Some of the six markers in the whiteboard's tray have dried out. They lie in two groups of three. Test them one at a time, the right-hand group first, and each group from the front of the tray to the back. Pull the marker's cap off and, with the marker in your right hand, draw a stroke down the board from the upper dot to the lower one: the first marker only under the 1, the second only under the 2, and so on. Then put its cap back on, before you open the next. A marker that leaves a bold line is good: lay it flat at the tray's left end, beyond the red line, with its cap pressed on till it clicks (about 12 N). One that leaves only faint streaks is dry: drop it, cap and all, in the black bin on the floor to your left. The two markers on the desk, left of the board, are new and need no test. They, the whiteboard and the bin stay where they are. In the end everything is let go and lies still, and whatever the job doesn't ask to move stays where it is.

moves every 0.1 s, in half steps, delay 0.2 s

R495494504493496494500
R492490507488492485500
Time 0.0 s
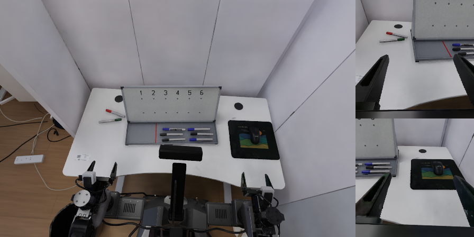C559 R588709308507510599600500493092 L424712320509513599599492492092

R486484514479486478500
R479480517472480472500
R476476527469474469500
R478474532469472469500
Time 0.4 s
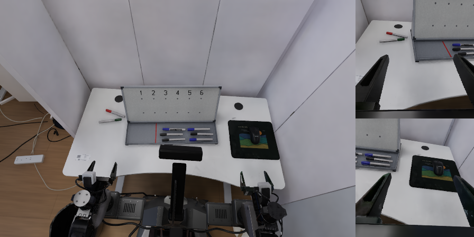C559 R585707310500519598599486503092 L424712320509513599599492492092

R474478538468468472500
R474478543470466473500
R477484550471464475500
R472488554472458477500
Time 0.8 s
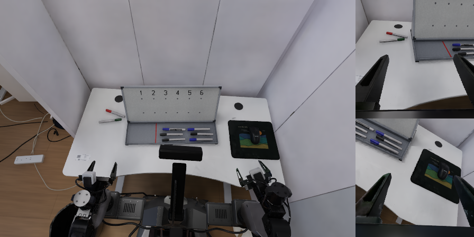C559 R580702317486541590590467529092 L424712320509513599599492492092

R482496563475462480487
R475500568476458483487
R476510576477456485481
R474516581480452488487
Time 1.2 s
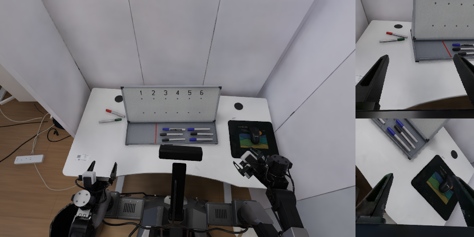C559 R574700328468559575568460561083 L424712320509513599599492492092

R472534588482452492479
R469546592483452496485
R466564593483452500476
R463576592486454503483
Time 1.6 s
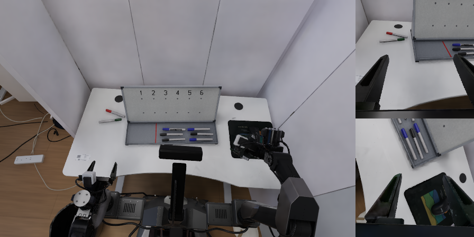C559 R568703344450569553538462585057 L424712320509513599599492492092

R459592583490460506478
R458598572492464507485
R453602561494472507492
R450602554496478506500
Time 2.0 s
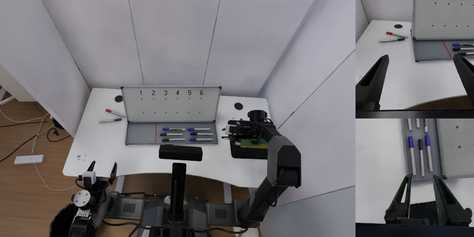C559 R560719361435570530509468594027 L424712320509513599599492492092

R453586533497484503500
R459572521496492501500
R471544509
R481528505
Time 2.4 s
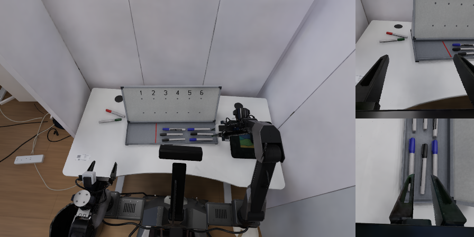C559 R550737370429568518496471596023 L424712320509513599599492492092

R494512500
hold
hold
hold
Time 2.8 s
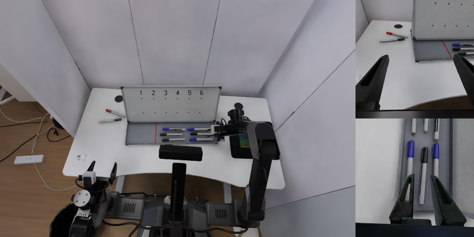C559 R547741372428567517495470595023 L424712320509513599599492492092

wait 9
R503530501485498500500 L508496503497506510500
R508560503470498499500 L515488505494512517500
R509578505458498497500 L527474513492520529500
R508578503455498496500 L536450520496526538500
R502560506476500499500 L537428533501530540500
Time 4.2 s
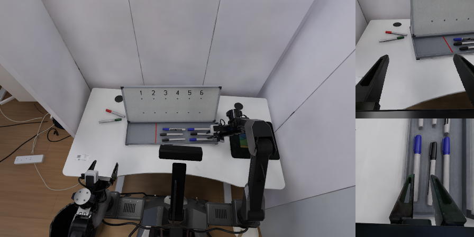C559 R547749371429570507494485599023 L426714321514518597599502486092

R502548506494500500500 L535416544505532541500
R503526501 L544422552505538539500
R501516502 L547424559506540536500
R501506502 L544432569509542535495
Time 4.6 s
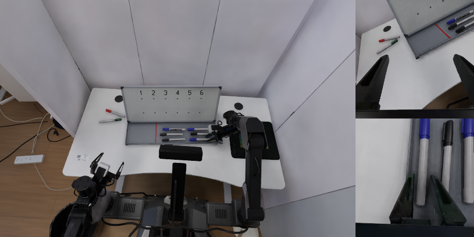C559 R548760372430571496494500600023 L434710325528530591588530463092

R501504502 L545438577513544534495
R501502502500500500477 L528450592515534533490
R500502500500500500477 L538456597517542532492
R500504500500500500489 L538470603520544529487
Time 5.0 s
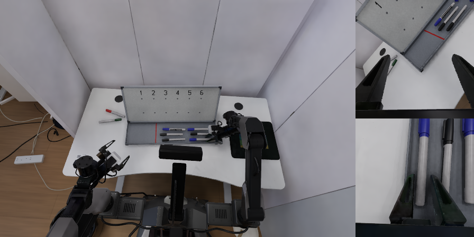C559 R548760372429571496494499600018 L443705335547537580561552440087

R501502502500500500489 L540480609520546524490
R501480502500500500489 L540500613523546521485
R500460500 L542512619527546520489
R482430498488510503490 L548540617526544518481
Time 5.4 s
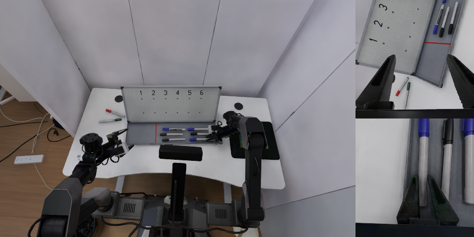C559 R548760372429571496494499600012 L450704347562540567531566432073

R461408500478520504490 L556556616529544514485
R429412494476522505490 L567574599527540509480
R407422487474520506490 L574584585524536506486
R393434484476516505490 L573572561519526503493
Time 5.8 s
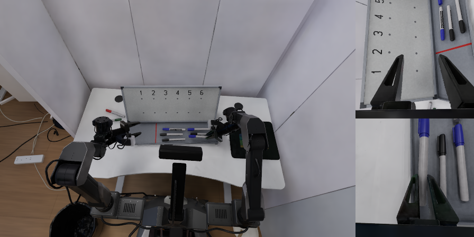C559 R544749371429570494505514599012 L460715366578538550497582443046

R391442485481514505490 L569556546513514499500
R388450484485512506490 L555526532512508497500
R390454483487512505490 L543506526509506496500
R406462485491508504490 L525490527512502497500
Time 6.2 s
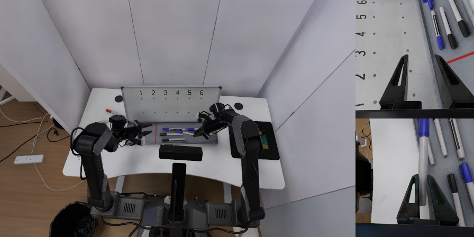C559 R527739368426567491518532593012 L471729372583537542487586450036

R423468489494504502490 L516478530512500497500
R448476494497502503490 L512474530512500497500
R466484496499502503490 L511472532514500497500
R484494498 L509472533513500495500
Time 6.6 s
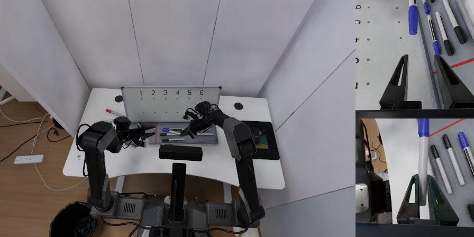C559 R507731365424565491524542588012 L475733372584537540486585450036

R494494500 L509472533511500496500
R496494500 L508478525510500498500
R498494501 L503486514506500500500
R498496501 L503492507
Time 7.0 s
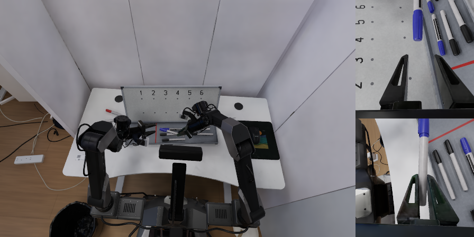C559 R505731365424564491525543587012 L476731374584535541487587452036

R497496499 L502494506
R497496499
hold
hold
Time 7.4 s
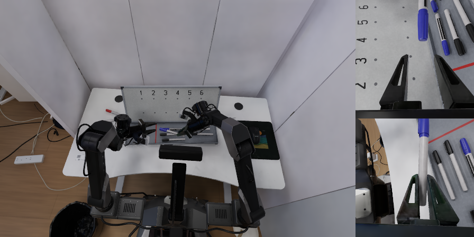C559 R505731365424564491525542587012 L476730375584534541487588453036

hold
L532502489503504501500
L565504479503506503500
L567502474503508501500
L550502478
L526502490500502500488
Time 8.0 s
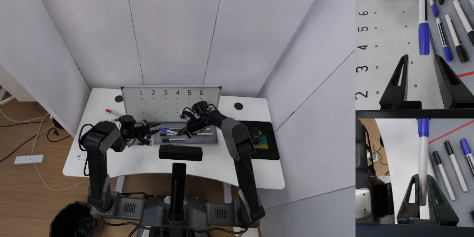C559 R505731365424564491525542587012 L481730374584535542486588455036

L512502493500500500488
L506500498499500498469
L502500499499500498474
L500500500500500500485
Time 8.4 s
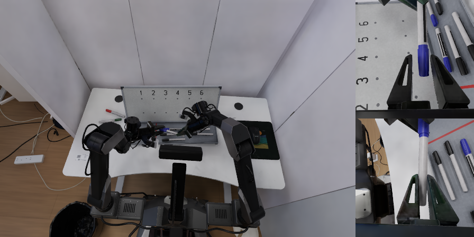C559 R504730365424564491525542587012 L488730372585535540485588456020

L500500500500500500485
L500500500500500500485
R507500497 L492500501
R516500496 L484500504
R519500495 L477500507
R522502496 L466502513
R525502497 L454504520
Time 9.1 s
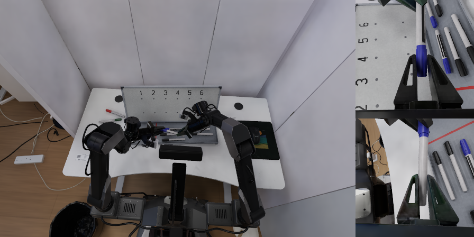C559 R505730365423564491525542588012 L488730371586534538485588456015

R527502498 L444506528500490504490
R529500508483520505490 L407506536500486504490
R510492515471536518490 L392496525501494502490
R495488521470540522490 L380490523501494502490
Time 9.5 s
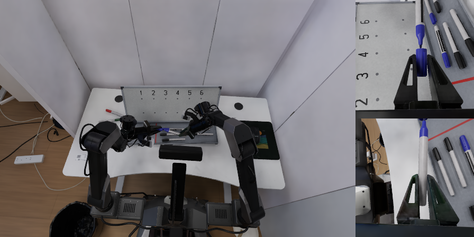C559 R508730364423563492527544586012 L481730372586534537484588456015

R489486521472540522490 L379486526501492502490
R475482523472540522490 L384484526502492499490
R463478521472538522490 L387486523500492500490
R449476522475538523490 L409490519501492502490
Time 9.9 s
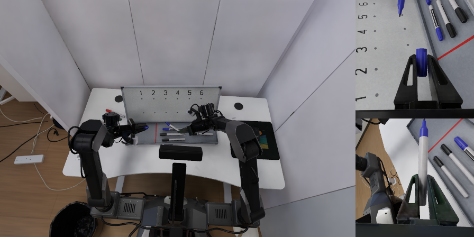C559 R506728369414550503541567562012 L462730375586535537484588455015

R440474523475538523490 L429490517500492500490
R430472523472538522490 L455494511
R420470527472538522490 L469498508
R407472530472536522490 L484498504
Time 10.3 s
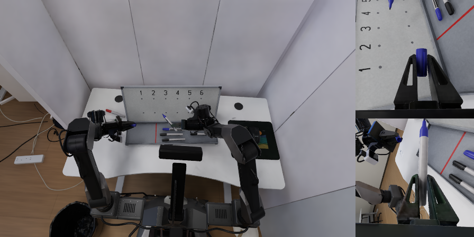C559 R496722374410538519542585531012 L447728377585535539485588455015

R398464536475538523490 L490500502
R390458537475538523490 L494500502
R385458536475536523490 L496500501
R406468528482524515490 L496500501
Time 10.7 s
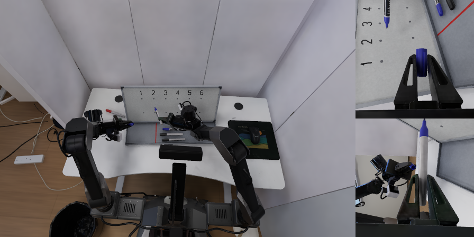C559 R478717381413532538533594497012 L444727378585534540485588455015

R429480521489514511490 L496500501
R459488516495508504490 L496500501
R478492515
R490496508
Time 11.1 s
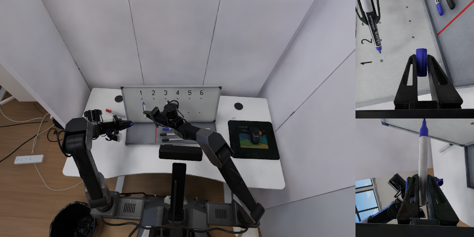C559 R461711386417529548522596480012 L444727378585535540485588455015

R498496507
R501500504
R503500503
R503502503
